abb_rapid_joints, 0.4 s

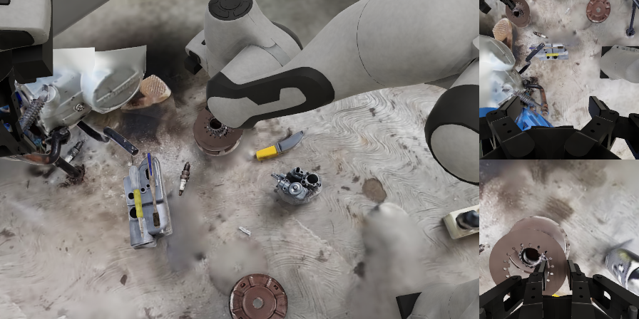R joints 22 27 13 -115 -8 141 -46, 493 40 91, -2 1 -100, 66 -76 -2, 25. L joints 0 -43 0 -125 0 82 45, 299 304 521, 0 0 -100, -100 2 0, 85. Camera 0 104 1019, 37 -6 -93, -17 -99 0
T_ROB_R: MoveAbsJ [22.5,27.4,13.2,-114.9,-7.9,141.2,-45.8], vmax, fine, tool0;
T_ROB_R: g_MoveTo 25.0;
T_ROB_L: MoveAbsJ [-0.3,-43.3,-0.5,-125.0,-0.5,81.8,45.1], vmax, fine, tool0;
T_ROB_L: g_MoveTo 85.0;

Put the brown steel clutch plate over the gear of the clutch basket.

T_ROB_R: MoveAbsJ [23.6,28.2,12.1,-112.3,-8.6,139.4,-44.5], vmax, fine, tool0;
T_ROB_R: g_MoveTo 0.0;
